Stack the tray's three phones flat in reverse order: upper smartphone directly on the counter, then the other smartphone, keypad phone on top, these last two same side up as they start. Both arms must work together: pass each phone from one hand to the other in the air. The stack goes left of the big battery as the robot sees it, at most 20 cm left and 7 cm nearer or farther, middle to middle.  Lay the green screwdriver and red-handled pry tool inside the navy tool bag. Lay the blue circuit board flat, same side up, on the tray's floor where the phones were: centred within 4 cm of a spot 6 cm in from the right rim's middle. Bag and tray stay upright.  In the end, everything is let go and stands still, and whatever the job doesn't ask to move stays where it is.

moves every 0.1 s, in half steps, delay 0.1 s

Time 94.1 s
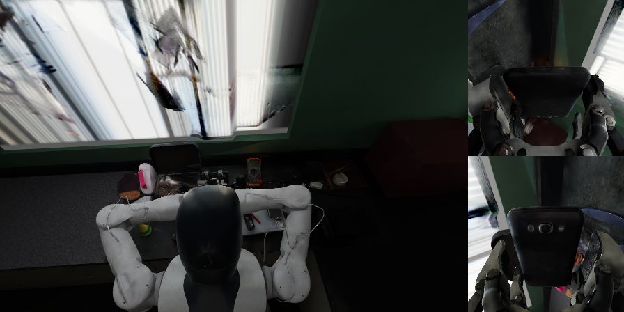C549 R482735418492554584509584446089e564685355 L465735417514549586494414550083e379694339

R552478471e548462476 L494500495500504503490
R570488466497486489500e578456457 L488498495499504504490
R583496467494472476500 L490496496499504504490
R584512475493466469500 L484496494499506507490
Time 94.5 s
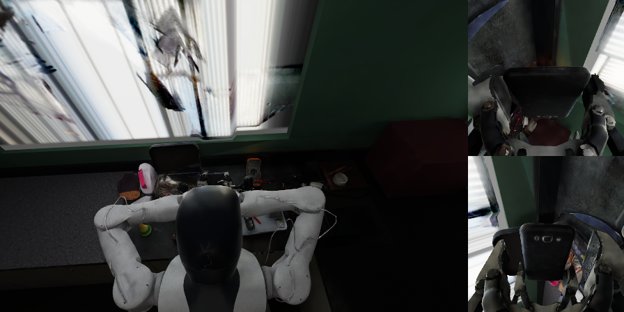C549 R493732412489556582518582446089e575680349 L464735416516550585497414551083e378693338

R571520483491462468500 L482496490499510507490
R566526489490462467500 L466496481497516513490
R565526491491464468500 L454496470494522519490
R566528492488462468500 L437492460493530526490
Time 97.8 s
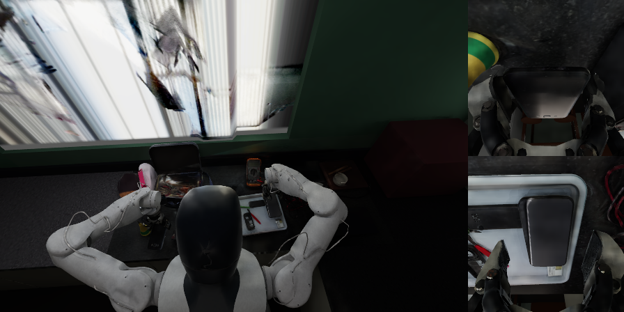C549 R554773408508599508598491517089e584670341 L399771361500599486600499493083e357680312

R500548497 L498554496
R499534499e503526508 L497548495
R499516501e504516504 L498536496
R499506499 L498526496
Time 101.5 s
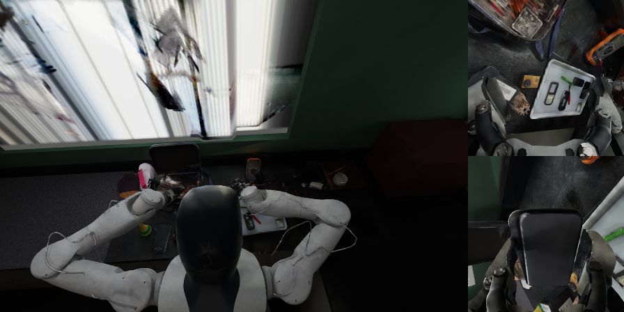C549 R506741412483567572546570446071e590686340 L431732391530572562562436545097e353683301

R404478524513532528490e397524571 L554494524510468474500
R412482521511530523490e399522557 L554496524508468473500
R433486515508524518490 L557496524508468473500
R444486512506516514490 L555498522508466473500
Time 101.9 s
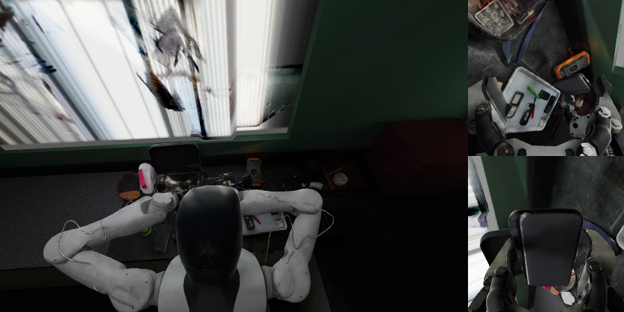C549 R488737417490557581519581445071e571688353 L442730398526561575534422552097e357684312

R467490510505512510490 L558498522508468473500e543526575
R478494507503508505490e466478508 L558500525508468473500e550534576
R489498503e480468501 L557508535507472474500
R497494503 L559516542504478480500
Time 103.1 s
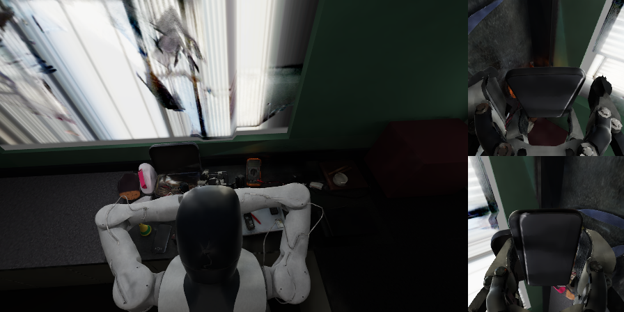C549 R481735418494554584509584446071e561682356 L465734417515548586494413549097e379693339

hold
L499502501501498499460
L500502500500498497460
L499502499499500499460
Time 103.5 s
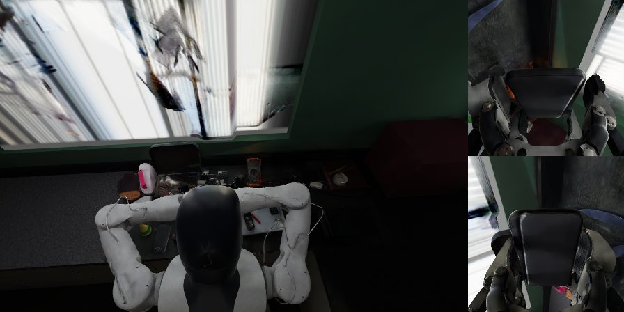C549 R481735418494554584509584446071e560681355 L465734417515548587494413549083e379693339

L500500500499500499460
L500500500500500500460
L500500500500498500460
hold
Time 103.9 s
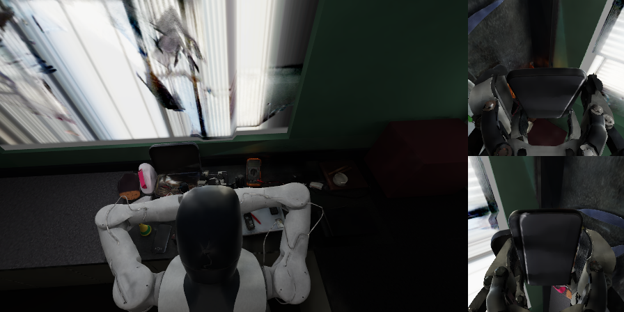C549 R481735418494554584509584446071e560681355 L465734417515548586493413549080e379693339

hold
R500500500500500500518
R500500500500500500518
R500500500500500500516
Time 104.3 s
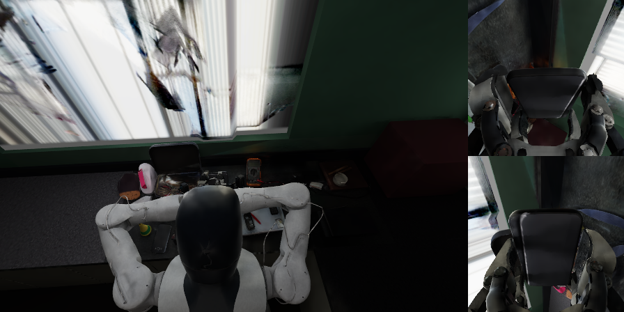C549 R481735418494554584509584446077e560681355 L465735417514548586493413550080e379693339

R500502500500500500505
hold
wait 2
R509498492
R518494489
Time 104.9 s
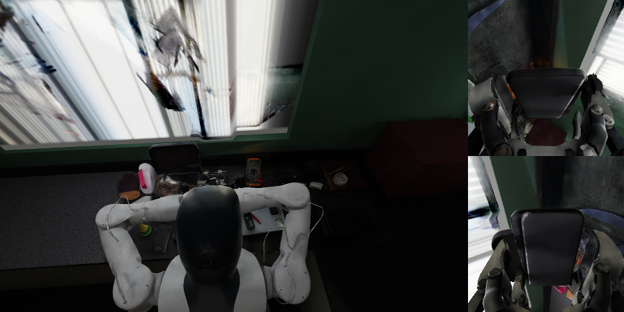C549 R481735418493554584509584447085e561680355 L465735417514548586493413550080e379693339

R540484479 L497498497500502500490
R556478470499498499500e555462471 L494498495500504503490
R573488466494482489500e588460452 L493498493499506504490
R586496469492468479500 L493498493499506504490
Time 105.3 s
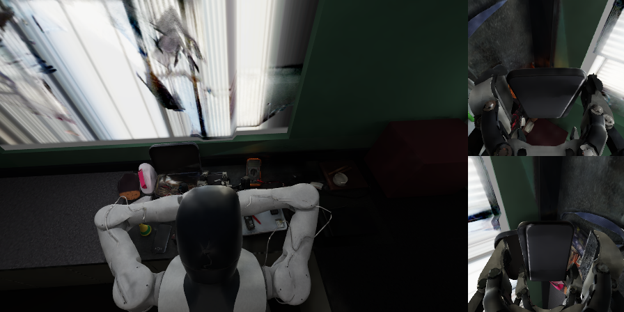C549 R489732413491556583513583446085e570677351 L464735416515549586495414550080e378693339

R587512478490464475500 L487498491498508506490
R571520486490460472500 L482498487496510507490
R566526489487460472500 L466496478497518513490
R567524490487460472500 L457494467494526519490
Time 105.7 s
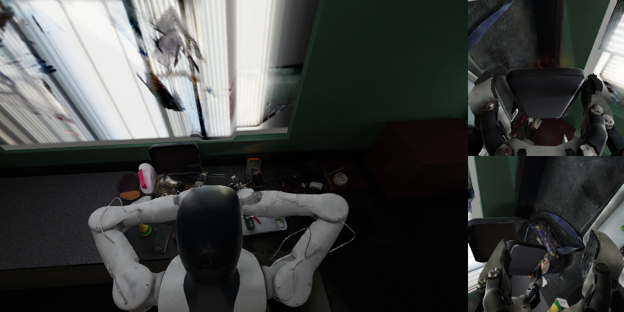C549 R504736409480565573545573448085e589675338 L461735414519552583503415552080e374691334

R569526492484460473500 L438492458492532525490
R571526496481462473500 L431490452490538529490
R571526502480462474500e528508466 L422490449491540532490
R571528502479462473500 L420490448488540532490
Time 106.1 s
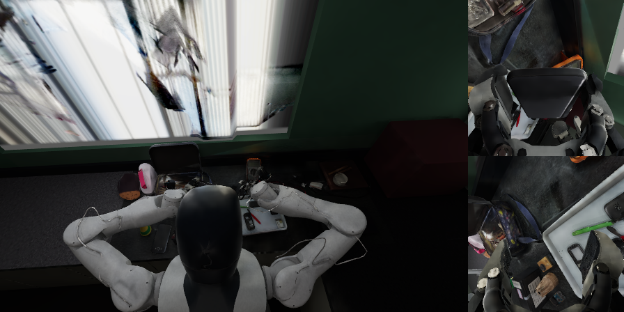C549 R516742406474578556574554459085e599676327 L449735404529562573533422553080e362686320

R571530502476464473500 L420490448488540532490
R570530503476464473500 L420490448488540532490
R571530504474466472500 L425498446483538531490
R573532506471466472500e453446528 L426502448482536529490
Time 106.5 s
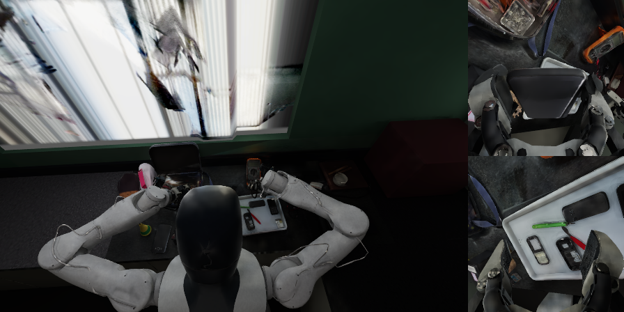C549 R530748406477591533592532476085e598672326 L433734392533576555566439544080e354683305

R571532507470464471500e444452539 L430508449479536530490
R576532508471466469500 L433512446476536530490
R570534506470466471500 L434518444472536529490
R570538503470466471500 L439520446472536529490
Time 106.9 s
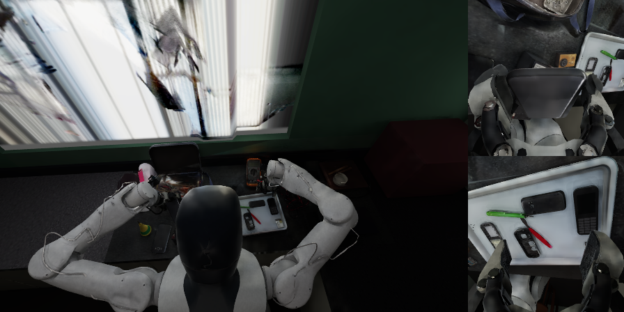C549 R544755406490599508599510499085e588665334 L419737380528590533588463529080e353680300

R558546504476472476500 L445522448472534529490
R547554504480478480500 L446524447471534530490
R527552500488490489500 L445536448469534529490
R508546500496498496500 L447546448468534527490
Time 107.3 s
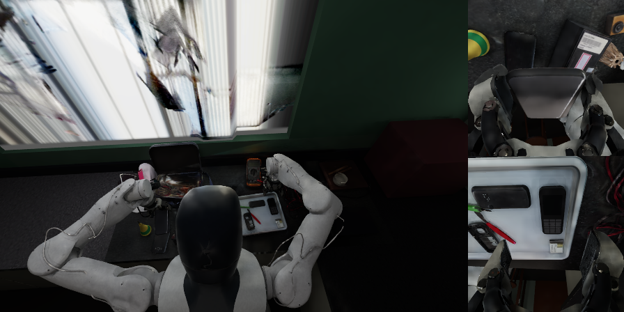C549 R554764407505600492598496517085e578667343 L407742369512599507599487509080e354676302

R501526499 L459576458467526519490
R500508497 L471600469470518513490
L483600480475508507490
L495586488480502501490
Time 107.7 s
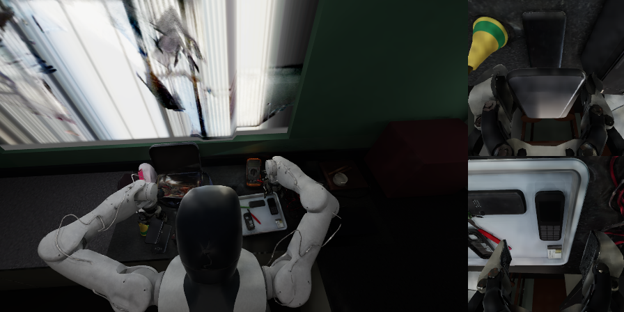C549 R555768406506599490598495517085e577669345 L399757362499599485600500493080e357675309

L500560494489498498490
L500542494493498499490e514494523
L500520497e511488515
L496504499
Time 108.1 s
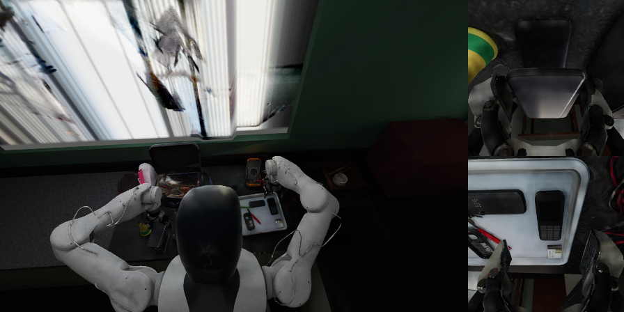C549 R555768406506599490598495518085e577669345 L399768361500598478600498493080e360676315

hold
hold
hold
R504532504500500500469 L499510499
R507562507501498499470 L499520499
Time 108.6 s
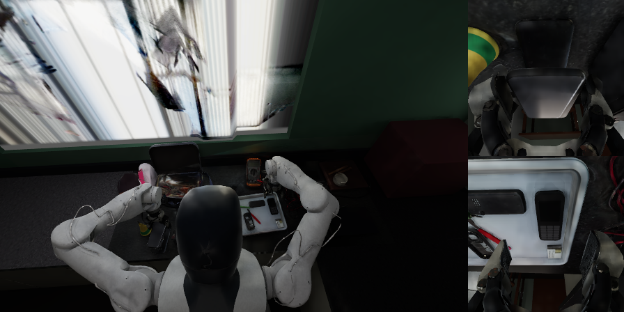C549 R555769407506599491598495518081e577670345 L399768361500598478600499493080e361676316

R507574501499498499479 L501540496497500500490
R501568499497500500494 L501556496
R501550499 L500556494
R500534497e506526505 L500548494
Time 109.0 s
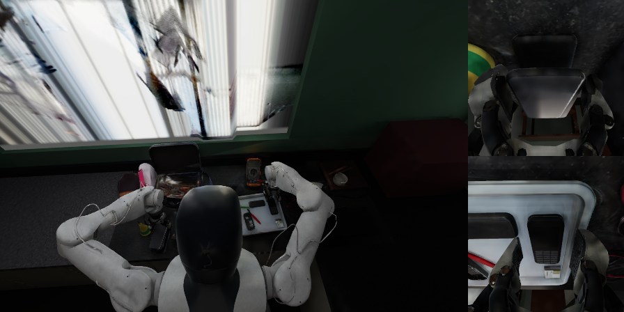C549 R556781408507599491598495518058e576676348 L399776361500598478600499493080e362678319

R497516500e507516501 L501534496e509506516
R499506499 L498526496
L497514497
L499504499
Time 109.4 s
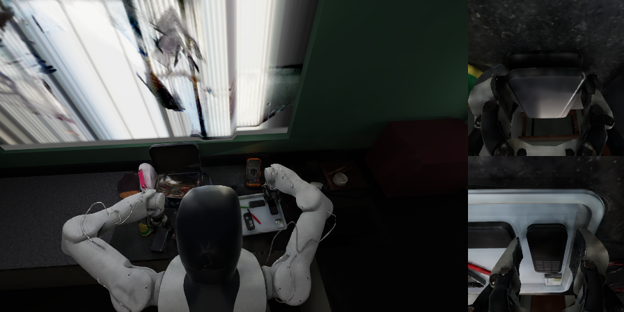C549 R556784408507599491598495519058e576679349 L399783361500597477600499493080e363679321

hold
hold
hold
R499500499501500501460 L501502499499502501516
R499498499501498501460 L501502499499502501516
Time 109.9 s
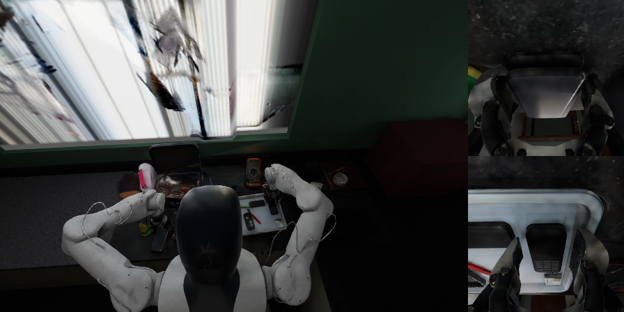C549 R556784407507599491598495518052e576679349 L399783361499597477600499493081e363680321

R500498500501498501460 L500500500500500500514
R499498501500500500460
R499500501500500500460
R497500500500500500460
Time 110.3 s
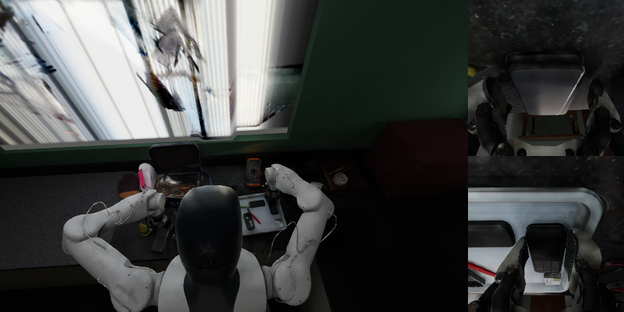C549 R556784407507599491598495519044e577678348 L399783361499597477600499493095e363679321

hold
R497466500 L500472500507500501500
R497432500501502501490 L500442500513500501500
R478408504512516511490 L503402503523498499500
R459404501521528519490 L503378505528498498500
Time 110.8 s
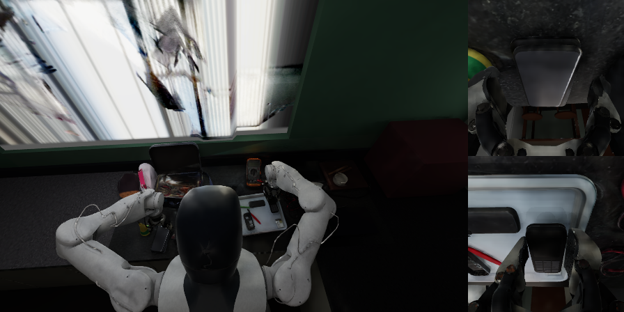C549 R555776407505600492599496516044e579675346 L398775361499599483600500493095e360677315

R445422499526534525490e572486441 L518374519535490491500
R439442497529536528490e573510442 L532378534540480485500
R434454493527536530490 L542404546539472481500
R434454493527536530490 L551426554535468475500
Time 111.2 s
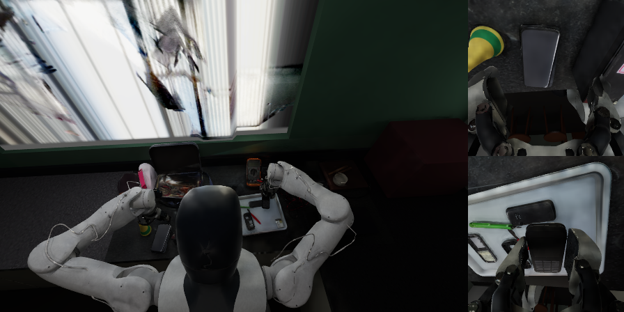C549 R544762408489599512599512491044e591673335 L403753365506600507600494504095e354676300

R435456495526538528490 L551446554532466473500
R434458493524538530490 L551452554530464473500
R430462491524536530490 L552460549527464473500
R429464496524538530490 L554460551528464474500
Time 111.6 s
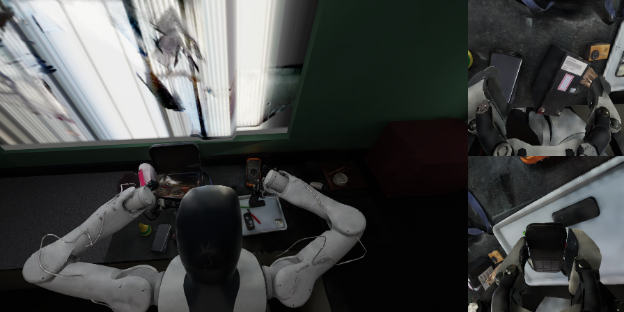C549 R531753408476590536588536468044e600679327 L414741377519592533592471526095e352679296

R423466499522536530490 L554466545525464474500
R419466500519536530490 L555470541524464473500
R414468506517538529490e470502543 L559476536521462473500
R407470508516538530490e452498559 L561478533520460472500
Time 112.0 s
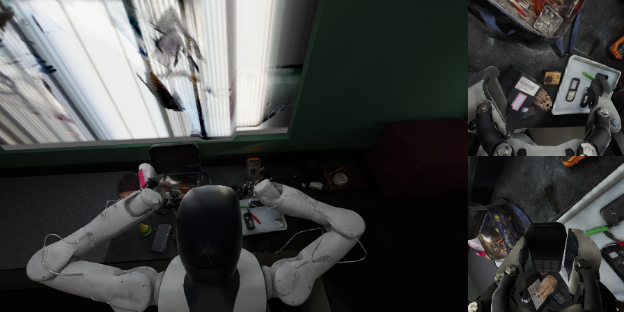C549 R515745410472576558565560453044e600685330 L425734387524579556574448542095e353680299

R399472514515536532490 L565482529518460471500
R389476519512536532490 L565486526515460471500
R388476524510536531490 L566492522512460471500
R390476525510534531490 L565492520512460471500
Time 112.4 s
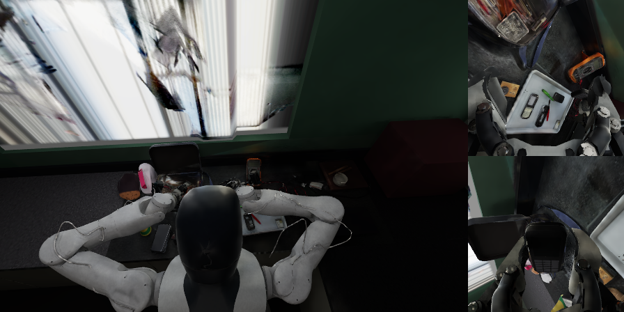C549 R495738414475562574532578446044e586686343 L438730395519566573545428553095e357680310

R415484518507526525490e412532553 L568494517512462471500
R438492512505516518490e435528534 L569494519512462471500
R471496506502508510490 L570500527511464472500e576522595
R490498502 L572504537511466472500e589526590
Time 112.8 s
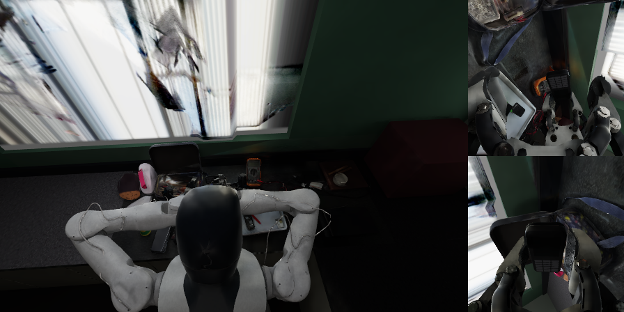C549 R480735417479554581510584447043e570690353 L451728400508554584511416553095e369680328

L562516545506478481500
L550524549502492491500
Re494484500 L533524550
Re494482500 L528528547
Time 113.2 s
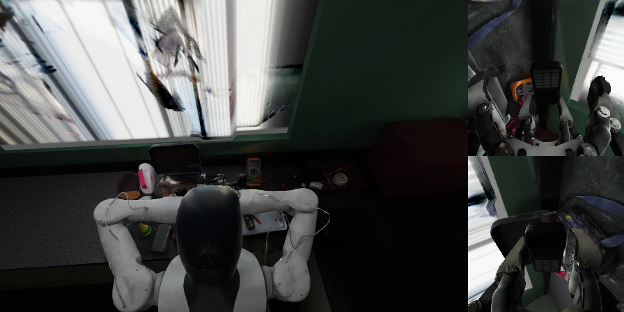C549 R479735418479554581509584446043e569690354 L463730410503550587494414550095e382684341

L516518527e526494515
L503508508e512488505
hold
hold
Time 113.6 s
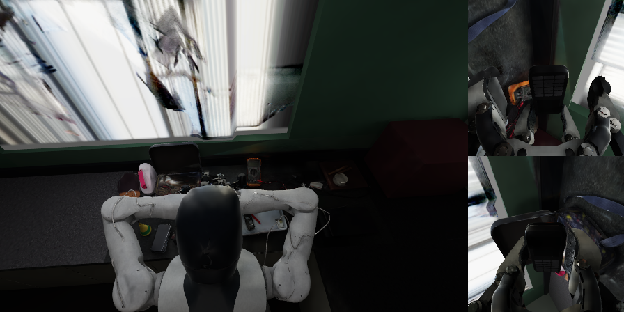C549 R479735418479554581509584446043e569688354 L465733414503550587494414550095e387684344

hold
L500498500499502501460
L501498501497502500460
L499498501499502499460
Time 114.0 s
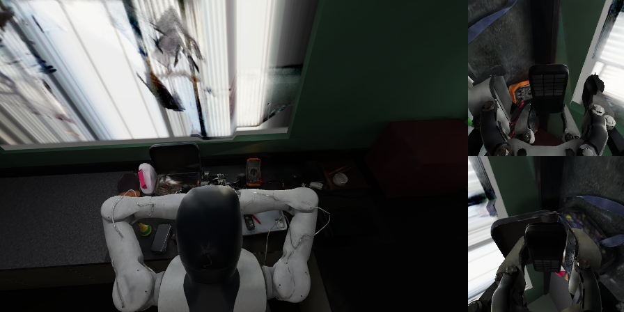C549 R479735418479554581509584447043e569688354 L466733414503551586494414551074e387683344

L499498501500502500460
L500498500500500500460
L501500499500500500460
L503500500500502500460
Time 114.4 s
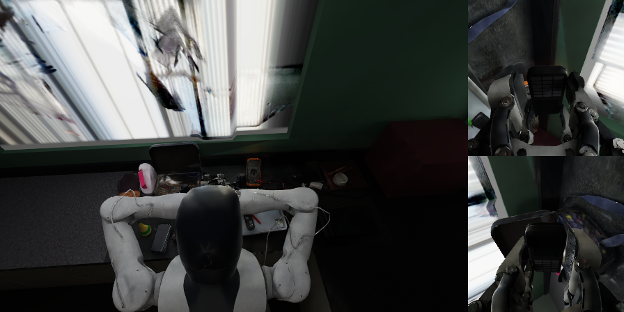C549 R479735418479554581509584447043e569688354 L465733415503551586494414551044e386683343

R500502500501500499520 L503500500500502500460
R500502500501500499520
R500500500500500500517
R500500500500500500505
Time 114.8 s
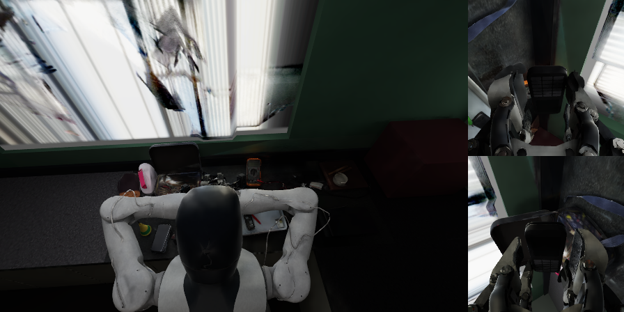C549 R479735418479554582510584447058e569688354 L465733415504551586494414551044e386683343

hold
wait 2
R526490486
R551480470
R573480460502490489500 L487500491498506506490
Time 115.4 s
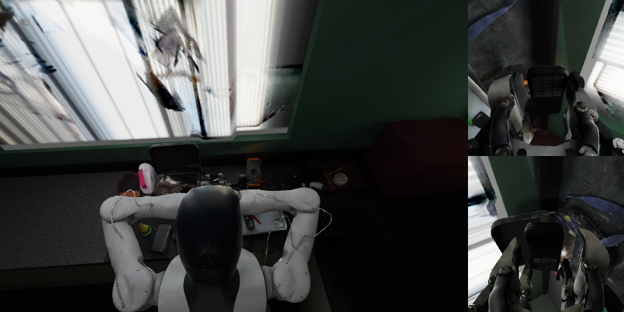C549 R482734416479554582510584447059e573687352 L465733415504551586495414551044e385683343

R578486457506476478500 L474500485495514512490
R572502467508468473500 L450498472491524519490e436470451
R559516475508466470500 L435498461490532523490e419468431
R551522479508464467500 L422496458490536529490
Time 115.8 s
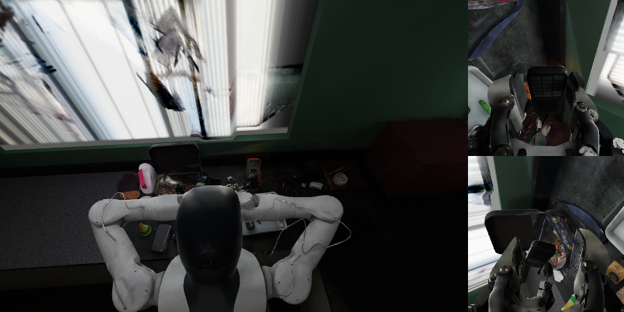C549 R496732409473554580534583455059e589685341 L460733410511556582512417554044e377680336

R546522482508464467500 L419496455489538530490
R546524482506464466500 L421494454489538530490
R544524480506464466500 L419494455490538529490
R544524480505464467500e541516442 L421496454489538528490e446514404
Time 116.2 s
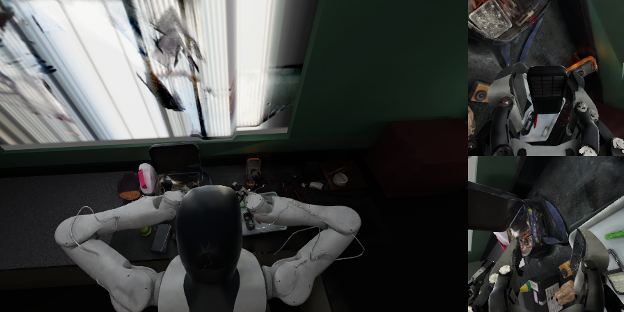C549 R505737405465558574564572474059e600685329 L444733399521566572546428552044e362677318

R543526479502462467500e535516446 L421500454486536528490
R540528476501464469500 L426502453485536526490
R541526478501464466500 L429504453482536527490
R538528475498464466500 L432510453479534527490
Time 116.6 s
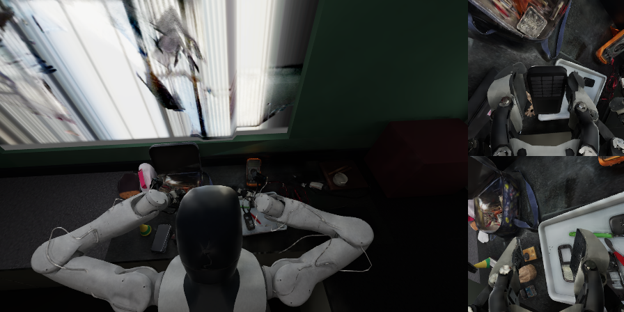C549 R512742400460565564584554498059e607687320 L429735388526578557575447540044e354679302

R537528477498464466500 L433514451476534527490
R534528474495464466500 L435518447473534527490
R532530473494464465500 L439520446473534527490
R530530473494464465500 L443522447472532526490
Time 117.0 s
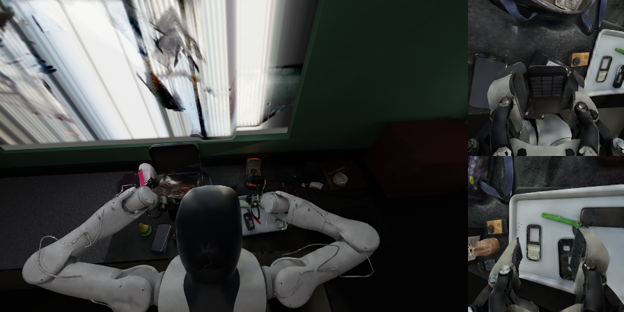C549 R518748395462577551593531522059e608684316 L416738377521591535592470525044e352678296

R528532471491464465500 L446524447472532526490
R527532470491462465500 L446530449472532526490
R527532470492462464500e487484521 L449538449469532526490
R528538469491464462500e483486525 L459568458467526519490
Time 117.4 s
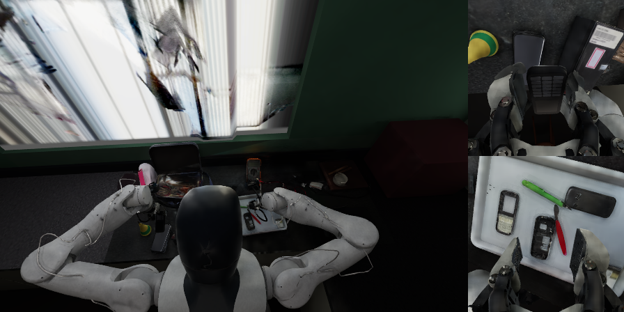C549 R524755388471588537588509546059e606679318 L404744365508599511600492505044e353675297

R524544467489464464500 L471596469468520512490
R517556478492476476500 L482594481473508506490
R511566488495488488500 L492578491480502501490
R505546491497494495500 L497542497490500499490
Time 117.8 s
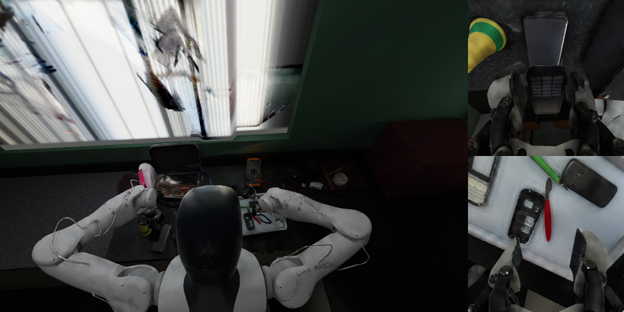C549 R528764384484595528577495563059e602677323 L399759360501600492600499493044e356673305

R501518493 L498516496
hold
hold
hold
R504530496500500500462 L500530500
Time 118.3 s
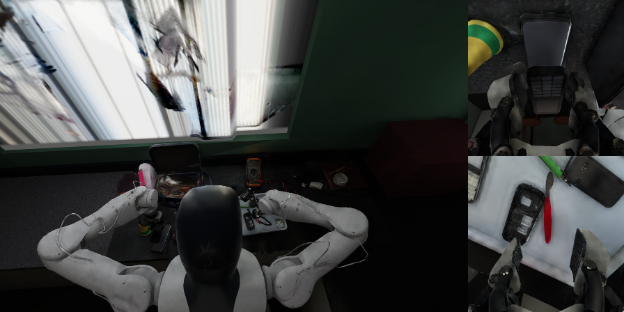C549 R528768383485595526576494565059e601678325 L399763360501599489600499493044e357674308

R508560494499502499462 L500558500500498497490
R508572488496502499473 L500566494
R504568493499500499491 L498562493
R502550494 L500544494
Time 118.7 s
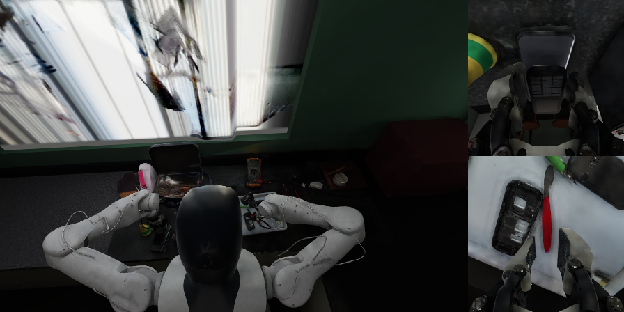C549 R529778383485595527576494564025e601680327 L399773360502599489600498494044e357676310

R502534494e499524507 L500530494
R501516499e503518503 L500516500
R501506499 L499506499
hold
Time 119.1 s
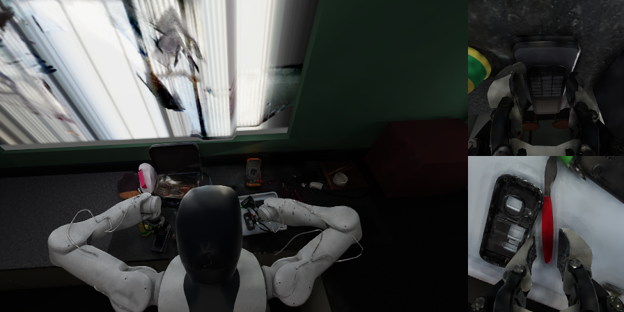C549 R529784382485595526576494565025e600684329 L399778360502599489600498494044e358677312

hold
hold
R501498501499502501475 L500500500499500499520
R500498503499502501475 L500500500500500500520
R499498501499502501487 L500500500500498500518
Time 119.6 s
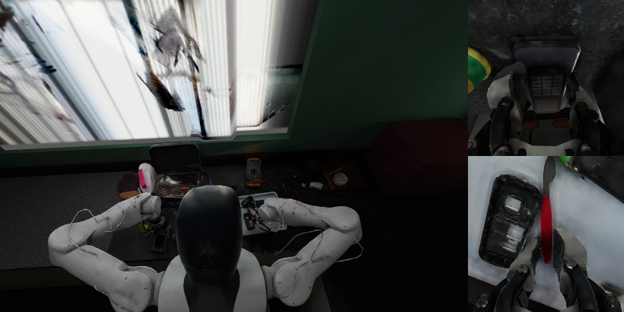C549 R529784382485595526577494564013e600684329 L399778360502599488600497494052e358677312

R500500500500502500490 L500500500500500500505
R500500500500500500490
R499500499500500500490
hold
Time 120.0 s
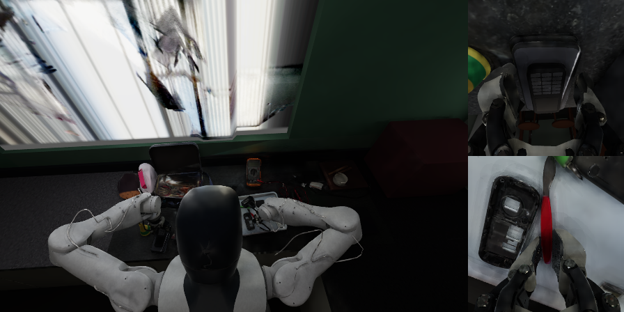C549 R529784382485595526577495564011e600684329 L399778360502599488600497494063e358677312

R497468500 L500476500501500501500
R497436500 L500450500506500502500
R471410514506494502490 L502416504513500501500
R448406523507490504490 L503396503516500500500
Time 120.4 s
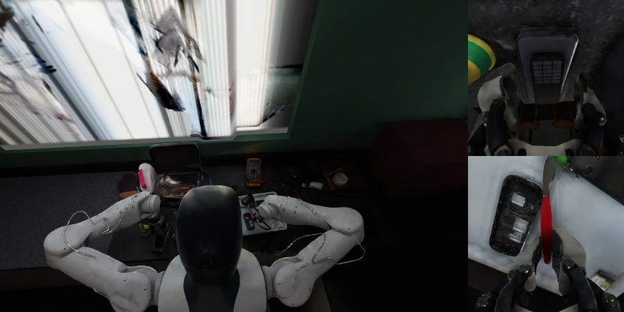C549 R529777382485596525577495564011e600681328 L398771359501600490600499495063e357676308

R414424531512486505490 L500384503520500502500
R395444537513482506490e450490557 L496380502524500500500
R385456537512480505490e441500563 L485396492537500498500e468558397
R385458537512482505490 L475412486545500497500
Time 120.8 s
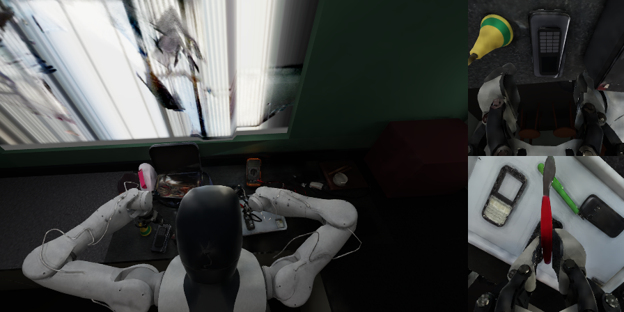C549 R511762388479593530570493571011e593677334 L396750359499600505600501495063e353677294

R380458535512480505490 L483440480537500495500
R383460535510480506490 L488458487531500495500
R382468537512480508490e425508551 L492480491515500498500
R381474541513482506490e422516548 L495496493
